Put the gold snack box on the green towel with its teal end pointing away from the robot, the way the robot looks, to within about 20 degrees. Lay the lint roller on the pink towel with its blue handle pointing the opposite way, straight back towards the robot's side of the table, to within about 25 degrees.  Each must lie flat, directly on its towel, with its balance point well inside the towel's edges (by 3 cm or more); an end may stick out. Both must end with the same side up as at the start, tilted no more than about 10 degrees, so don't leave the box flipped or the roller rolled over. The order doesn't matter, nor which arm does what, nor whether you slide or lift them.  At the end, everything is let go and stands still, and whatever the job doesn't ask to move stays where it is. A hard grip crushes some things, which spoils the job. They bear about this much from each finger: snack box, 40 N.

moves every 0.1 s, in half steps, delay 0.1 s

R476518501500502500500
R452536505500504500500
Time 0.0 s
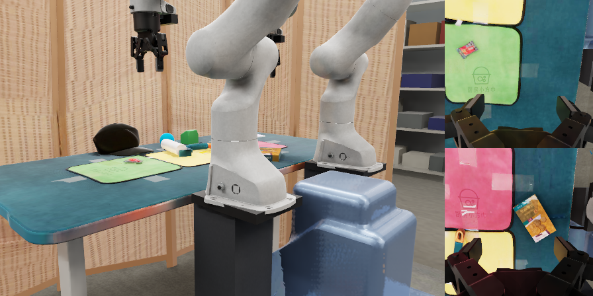C510 R539499616501600497571497429085e619411535 L447495527502600502573500432085e533412445

R443544503500506500500
R428558500498508499500
R418564500498510499500
R411566502497510500500
R408568502497510500500
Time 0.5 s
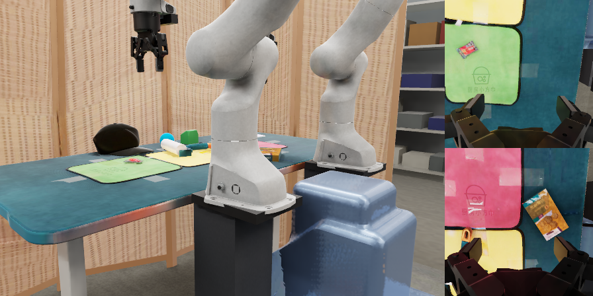C510 R528507617501600499568499427085e612407541 L447495527502600502573500432085e533412445

R407568504496510499500
R405568505496512499500
R404568504496512499500
R402570505497512500500
R404570504497510500500
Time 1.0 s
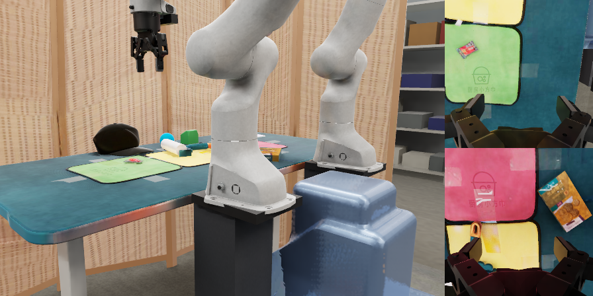C510 R514517618501600500564500423085e599404552 L447495527502600502573500432085e533412445

R404572504497510500500
R404572504496512499500
R405572505496512499500
R404572507498510499500
R404574510498510499500
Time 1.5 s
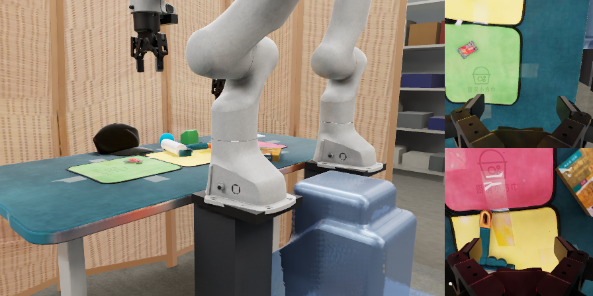C510 R499528619500600499560499420085e584405564 L447495527502600502573500432085e533412445

R404574510501510498500
R406574511501510498500
R407574509501510498500
R413572509501508498500
R430558507501506498500
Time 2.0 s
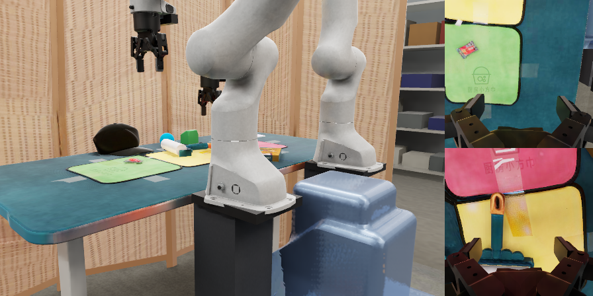C510 R484539620500600499555500417085e571409574 L447495527502600502573500432085e533412445

R438552506501506498500
R445544507
R451538506
R457536506501504498500
R462534505
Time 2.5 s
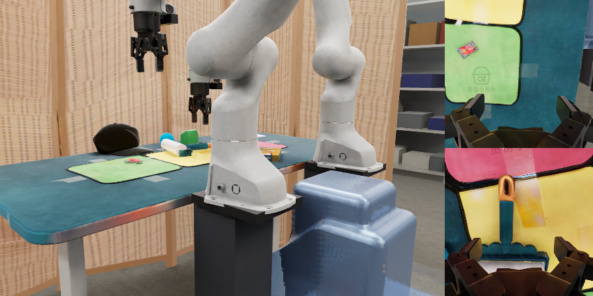C510 R476545621500600499554499416085e562413580 L447495527502600502573500432085e533412445

R467530506
R472528506
R472526506503504500500
R475526505
R476526504
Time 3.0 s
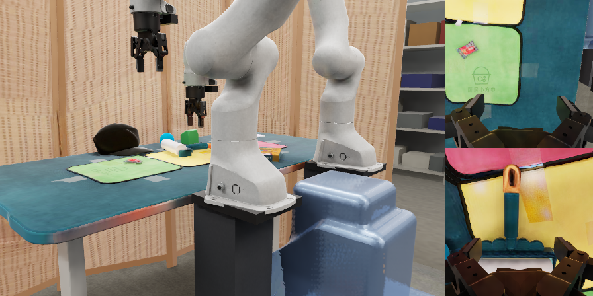C510 R472547621500600499552499415085e559416582 L447495527502600502573500432085e533412445

R481522505
R486520504
R491516505
R492514506
R492514506
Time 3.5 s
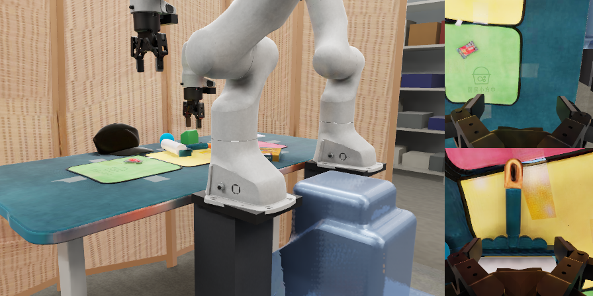C510 R471549621500600499552499415085e557417583 L447495527502600502573500432085e533412445

R493514505
R493514502
R494510501
R496506502
hold
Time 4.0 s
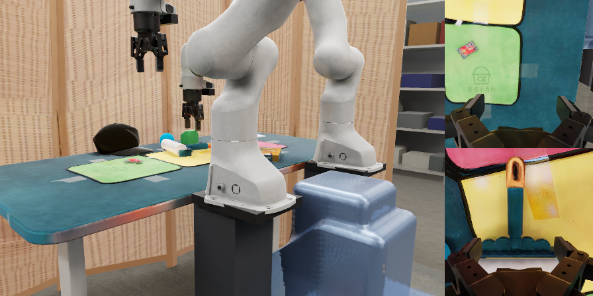C510 R470551621501600500552500414085e556418583 L447495527502600502573500432085e533412445

hold
hold
hold
hold
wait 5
R504526501500500500477
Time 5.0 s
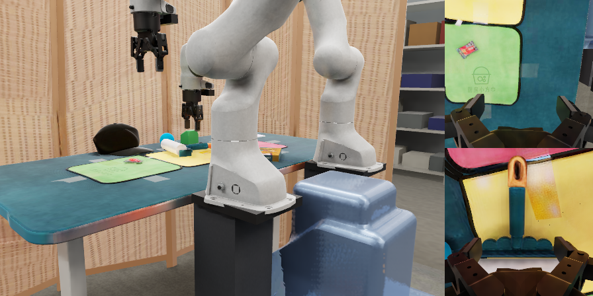C510 R469551622500600500552500414085e555418584 L447495527502600502573500432085e533412445

R507548504500500500477
R506554505500502500480
R507562504498502499490
R504558501
R502552501
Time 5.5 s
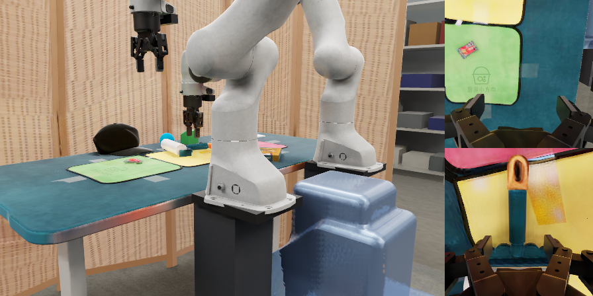C510 R471558622501600500551499414062e552421586 L447495527502600502573500432085e533412445

R499542502
R496532502
R496526502
R493522502
R495522503
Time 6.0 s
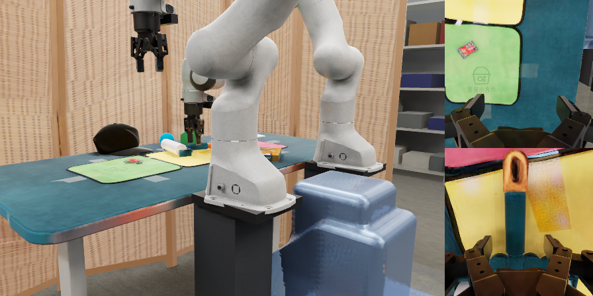C510 R471564622501600499551499414062e550423588 L447495527502600502573500432085e533412445

R495524503
R493526505
R493522505
R492516504
R492512504
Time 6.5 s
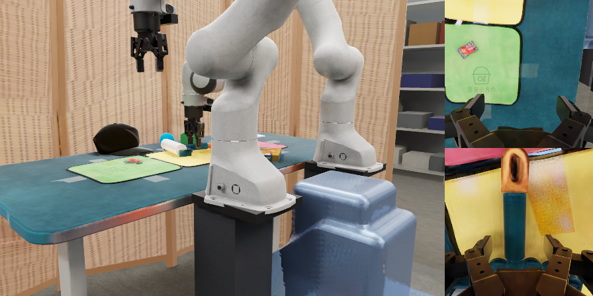C510 R471567622501600499551499414062e548425588 L447495527502600502573500432085e533412445

R492508504
R493506505
R495506503
R495506503
R496504502
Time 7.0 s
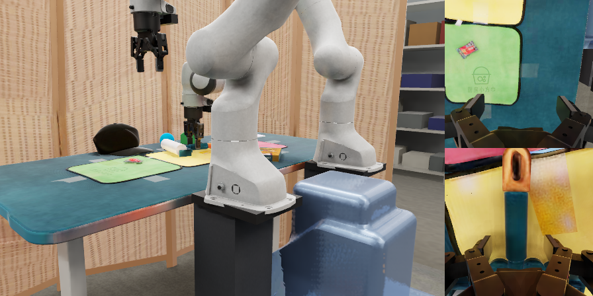C510 R471567622501600500551499414062e548425589 L447495527502600502573500432085e533412445

R497504500
hold
hold
hold
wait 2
R502498501500500500460
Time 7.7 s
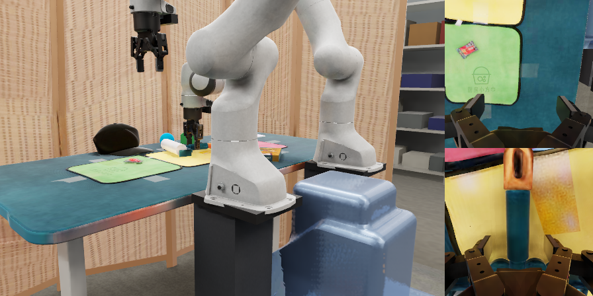C510 R470568622501600500551499414062e547426589 L447495527502600502573500432085e533412445

R502498501500500500460
R502498501500500500460
R501498498500500500460
R501498498500500500462
R501498498500500500472
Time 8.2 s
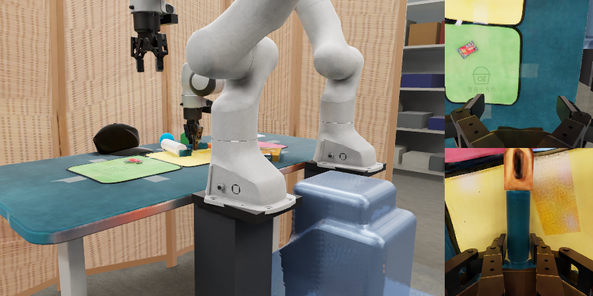C510 R470568622501600500551499414026e547426589 L447495527502600502573500432085e533412445

R501498498500500500475
R501498498500500500475
R501498498500500500475
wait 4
R501484498
R501472498
R503452500
R506434499
R516416500
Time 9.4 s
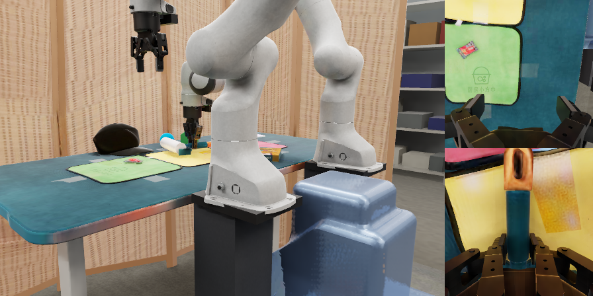C510 R469565623500600501551501414026e549424588 L447495527502600502573500432085e533412445

R524402499
R525422495
R526448490
R524474486493500499490
R523490485491500498490
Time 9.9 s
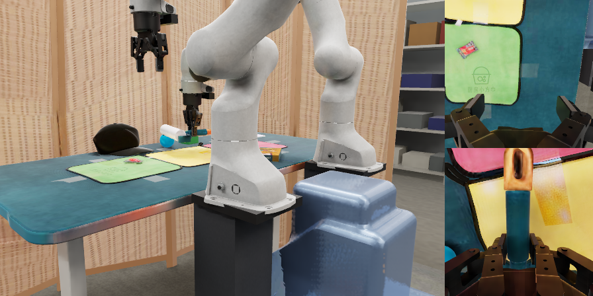C510 R470553625500600503551503414026e554419585 L447495527502600502573500432085e533412445

R519496487491500498490
R514494489493500499490
R512492492
R509490495
R505492497
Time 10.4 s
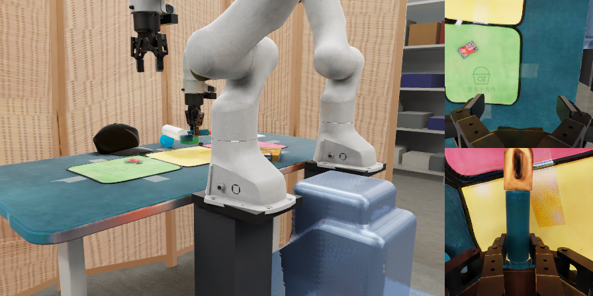C510 R472554624500600500550500414026e555419584 L447495527502600502573500432085e533412445

R503494497
hold
hold
hold
R499504502
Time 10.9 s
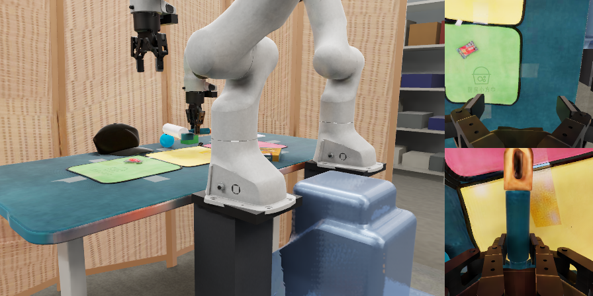C510 R473552623500600500551500414026e556418584 L447495527502600502573500432085e533412445

R497502503
R497502503
R497502503
R497502503
R497502503
R520502514500516500490
R542502524500532500490
R563502533500544500490
R576498536503552500490
R580494535504554501490
R577492532505556504490
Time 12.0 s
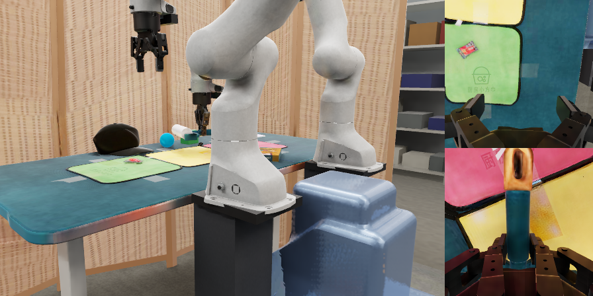C510 R482554629502600498529497404026e559416584 L447495527502600502573500432085e533412445

R575492528505556504490
R574492530505556504490
R574492530505556504490
R573492531505556504490
R573492531505556504490
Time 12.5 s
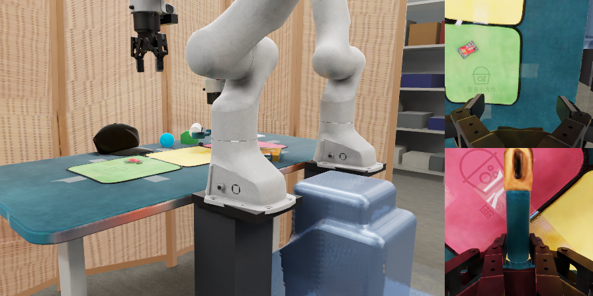C510 R497554635502600497496498400026e564413583 L447495527502600502573500432085e533412445

R573492531505556504490
R573494531505556504490
R573496531506556505490
R573500531507556504490
R573504531506556502490
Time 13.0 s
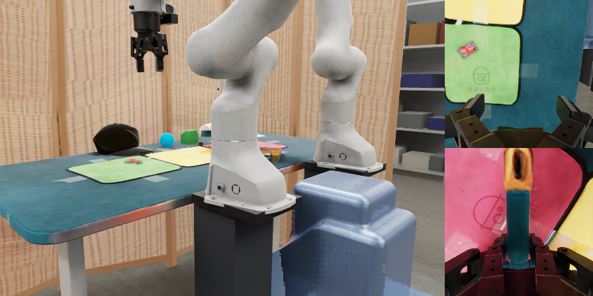C510 R511554642502600497463498407026e569412583 L447495527502600502573500432085e533412445

R568510530506556502490
R566516530505558504490
R554528526505550504490
R542536521506540502490
R530540517506530502490
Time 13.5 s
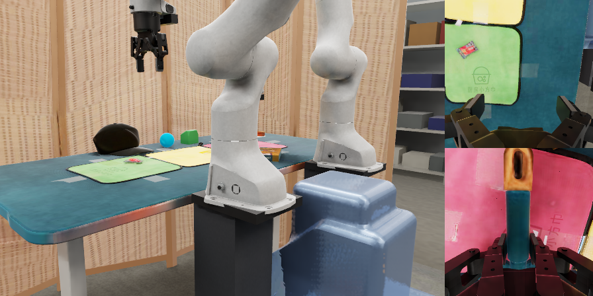C510 R524557647501600497436498423026e571411585 L447495527502600502573500432085e533412445

R515544513506518502490
R504542511506512502490
R500538510504508501490
R495534509504506501490
R494526511504504501490
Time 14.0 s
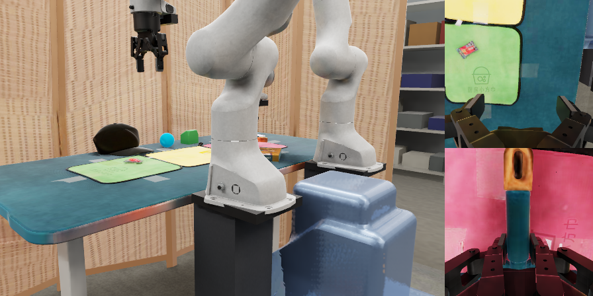C510 R527563647501600497431499428026e569413587 L447495527502600502573500432085e533412445

R491524511506504502490
R490524512506502502490
R488522511506502502490
R490520510
R490520510
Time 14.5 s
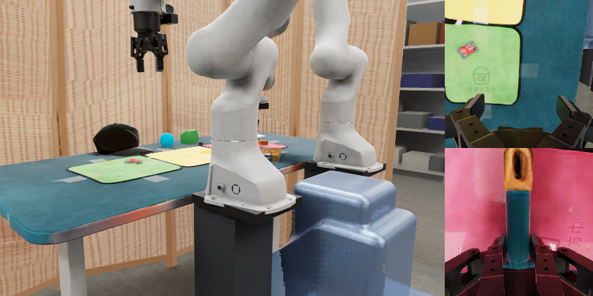C510 R527566647501600498431499428026e567414589 L447495527502600502573500432085e533412445

R490516510
R488512511
R488510511
R488508511
R488508511
R488508511
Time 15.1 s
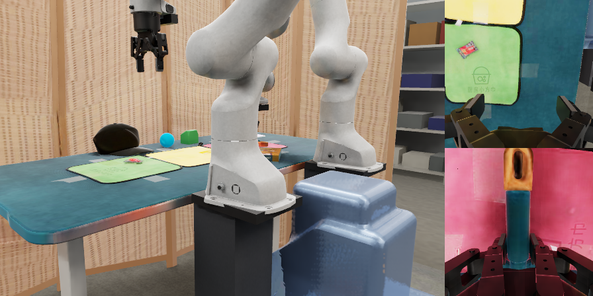C510 R527567647501600498431499428026e566415590 L447495527502600502573500432085e533412445

R490508510
R492506506
R493504505
R496502505
hold
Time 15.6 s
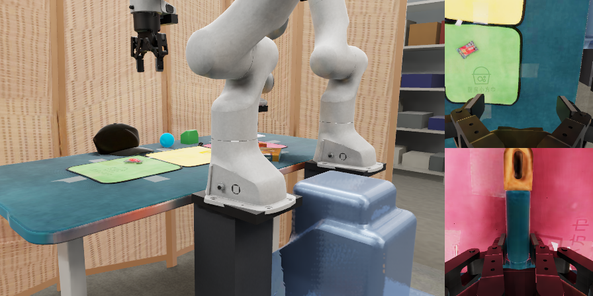C510 R526568648500600500431500428026e566416591 L447495527502600502573500432085e533412445

hold
hold
hold
hold
R501498498500500500536
R501498498500500500536
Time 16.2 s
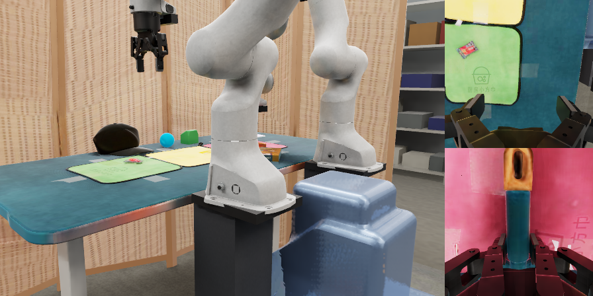C510 R526568649500600500430500428026e565416591 L447495527502600502573500432085e533412445

R501498498500500500536
R503500497498500499527
R503500497498500499518
R503500497498500499508
R503500497
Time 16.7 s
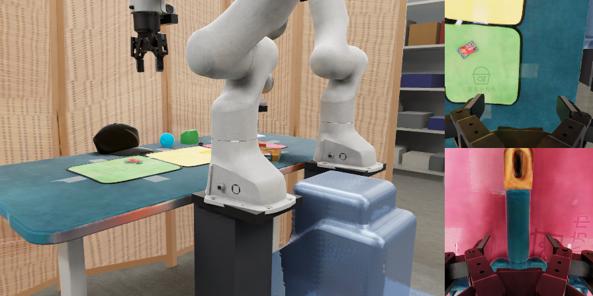C510 R525568649500600500430500429062e565416591 L447495527502600502573500432085e533412445

R503500497
R503500497
R503500497
R503500497
R503500497
R503500497
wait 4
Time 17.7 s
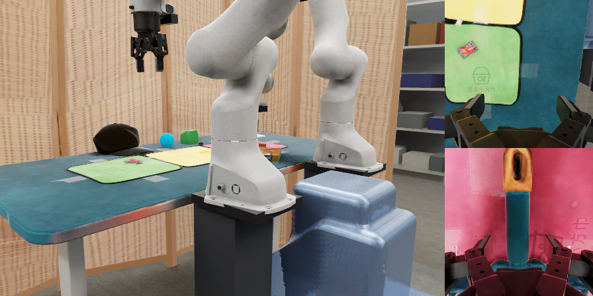C510 R526568648500600499430500429061e566416590 L447495527502600502573500432085e533412445

hold
R502470501500500500524 L521514515498496499500
R502444501500500500524 L544528531498492499500
R502432504502500501521 L552534537497490497500
R511416509502500501511 L564544548497490497500
R520412511 L566548552500488497500
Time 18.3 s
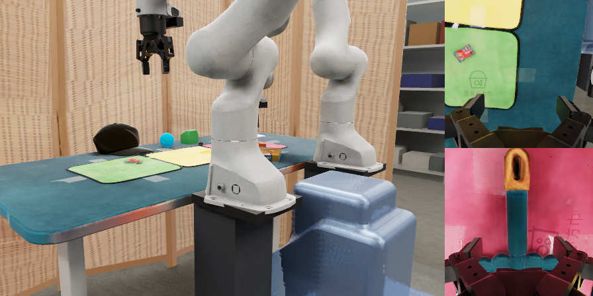C510 R525561649500600499430499429085e569413587 L453498530503600500574497433085e533411445

R527408512 L571552555500486497500
R523434506 L550540541500488497500
R531438513 L550542541498488499500
R540442517 L554542544500486497500
R551438526 L565548553500484497500
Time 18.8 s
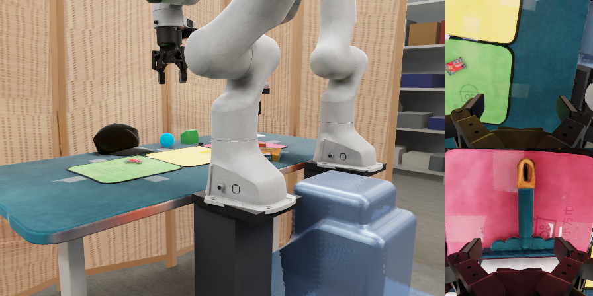C510 R529548652500600499429499430085e578408580 L464505538505600498578495438085e531410447

R542452521 L551540542500488497500
R547454528 L554542542500488497500
R550456533501494498500 L555544543500486497500
R558454543501492498500 L565550550500484497500
R546466535501492498500 L551540539500488497500
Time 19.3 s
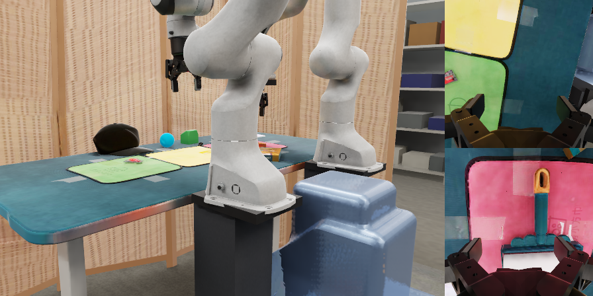C510 R537539658500600499428499431085e584406577 L474511546507600497582493443085e529409451

R549468538502494501500 L554542542500488497500
R552470540500494500500 L556544546500486497500
R561470545500494500500 L566548552500484497500
R546476535501494498500 L552540540500488497500
R528484523501492498500 L555540543498488496500
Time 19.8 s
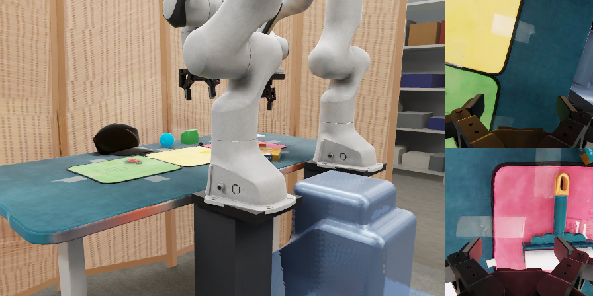C510 R547534665500600499428499431085e587406576 L485518553508600496585492448085e526407456

R511492509501492498500 L556542548498486496500
R503496503500492500500 L567546557498484496500
R502498501500492500500 L553536549498488496500
R502498501500492500500 L558538550499488494500
L559540554499486494500
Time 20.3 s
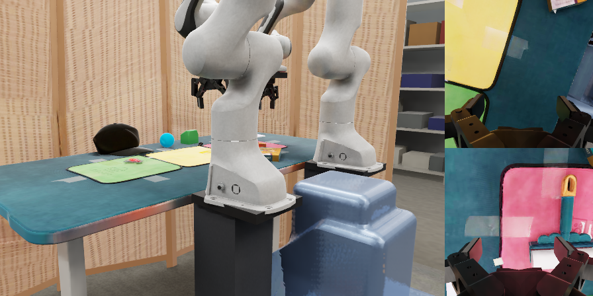C510 R548533666500600499429499429085e588405576 L494525559509599495587490453085e522405463

L568544559499484494500
L554536547499488494500
L558538550499488494500
L562540553498486493500
L570546560498484493500
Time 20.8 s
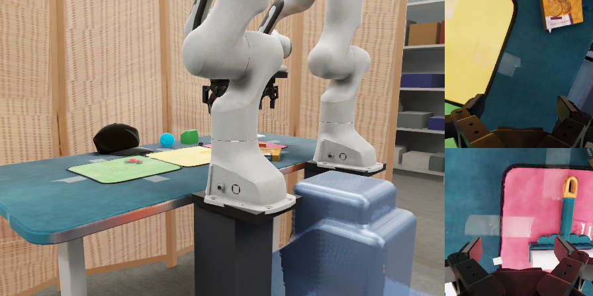C510 R549533666500600499430499428085e588405576 L504531567511599495590488458085e518404472

L556538548499488494500
L559540551499488494500
L561542552499488494500
L568548559498486496500
L553538546498490496500
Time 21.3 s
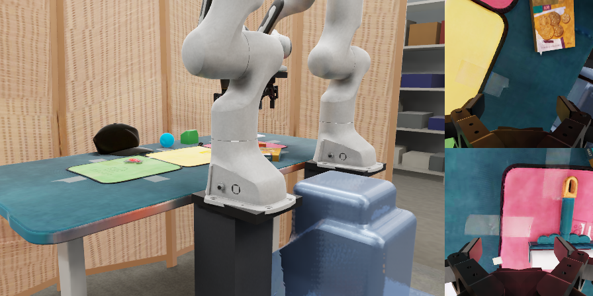C510 R548533666500600499431499428085e588405576 L515537575514599496592485464085e512405483

L556542548498488496500
L558544552498488496500
L566548559498486496500
L554540547498490496500
L558542550498488493500
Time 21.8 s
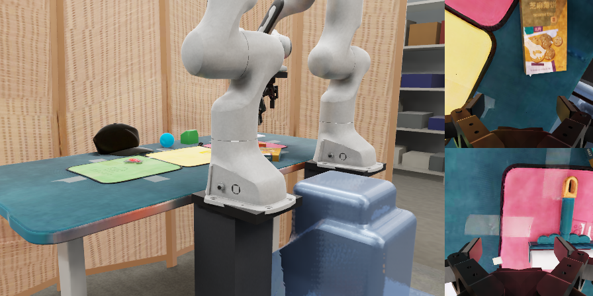C510 R548533666500600499430499428085e588405576 L525543582516599495594483470085e507407494

L561546552499488494500
L562546556498486496500
L554542547498490496500
L549538545498490496500
L538536542500492497500
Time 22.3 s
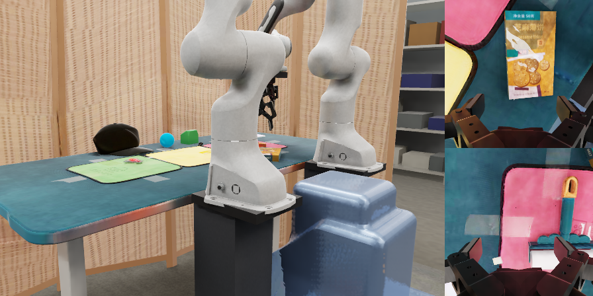C510 R548533666500600499431499428085e588405576 L535549589519598495595480475085e502412505

L534532538501492498500
L529528534500494500500
L526526529
L520522526
L517520524500494500500
